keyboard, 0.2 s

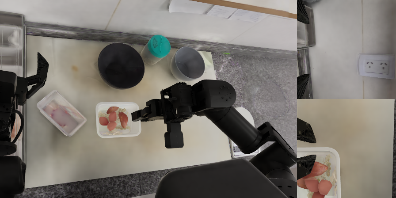R 335 832 202, -12 99 -2, -99 -12 -12, 26. L -63 686 333, 1 24 97, 100 -1 -1, 95. Camera 894, 39 87 29, 91 -41 0

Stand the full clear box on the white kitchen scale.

R> w1 x26
